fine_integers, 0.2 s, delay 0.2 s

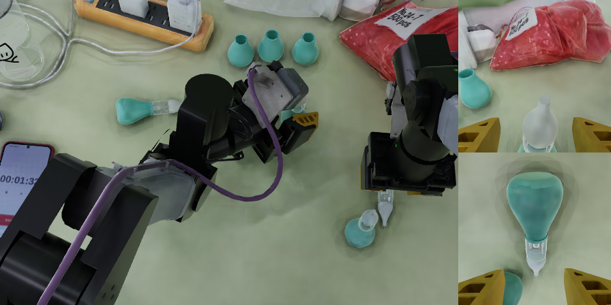R 320 -222 56, -2 2 -100, -13 -99 -2, 41. L 444 -104 68, 49 -83 -27, -86 -50 -2, 50. Camera 58 10 801, 39 -2 -92, -4 -100 0
31984,-22183,5569,-31154,2097,406,4067,44400,-10423,6842,18293,-10668,14048,5048

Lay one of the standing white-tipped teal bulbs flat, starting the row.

31985,-22183,5575,-31154,2096,405,4003,44383,-10334,6428,18343,-10616,13939,3744
